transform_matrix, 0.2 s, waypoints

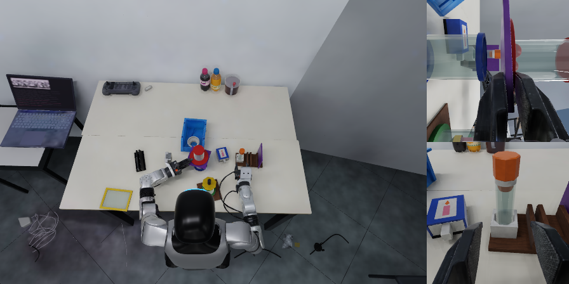R 346 -200 69, 98 2 -22, 2 -100 -1, 45. L 347 47 110, 51 -86 -1, 1 0 100, 9. Camera -102 -35 1129, 48 -2 -88, 0 -100 2
right matrix: 0.220 0.024 0.975 0.346 -0.001 -1.000 0.024 -0.200 0.975 -0.006 -0.220 0.069; gripper: 0.045
left matrix: 0.860 0.012 0.510 0.347 0.510 0.001 -0.860 0.047 -0.011 1.000 -0.005 0.110; gripper: 0.009

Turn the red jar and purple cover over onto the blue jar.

right matrix: 0.220 0.024 0.975 0.347 -0.001 -1.000 0.025 -0.200 0.975 -0.007 -0.220 0.069; gripper: 0.046
left matrix: 0.858 0.018 0.513 0.351 0.513 -0.009 -0.858 0.045 -0.011 1.000 -0.017 0.099; gripper: 0.000
